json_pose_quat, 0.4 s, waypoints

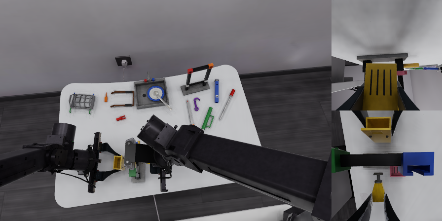R 233 13 107, 3 34 -94, 99 -12 -1, 17. L 248 130 63, -7 -73 -68, 99 -15 5, 40. Camera 135 -7 743, 37 -5 -93, -13 -99 0
{"right": {"position": [0.233, 0.013, 0.107], "rotation": [0.118, -0.736, -0.654, -0.126], "gripper": 0.017}, "left": {"position": [0.248, 0.130, 0.063], "rotation": [0.279, 0.702, 0.590, -0.286], "gripper": 0.040}}

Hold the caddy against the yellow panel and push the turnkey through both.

{"right": {"position": [0.235, 0.024, 0.107], "rotation": [0.111, -0.733, -0.659, -0.127], "gripper": 0.000}, "left": {"position": [0.244, 0.101, 0.066], "rotation": [0.285, 0.673, 0.603, -0.320], "gripper": 0.000}}
